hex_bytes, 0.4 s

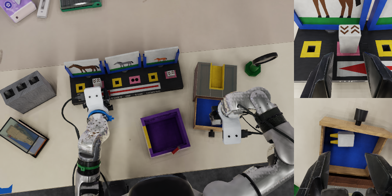R 223 878 192, 0 100 0, -100 0 -8, 45. L -158 905 285, -13 51 85, 99 0 16, 37. Camera 958, 0 96 28, 100 0 0

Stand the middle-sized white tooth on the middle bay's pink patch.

7F18078C68028078016DA800800800800800800883
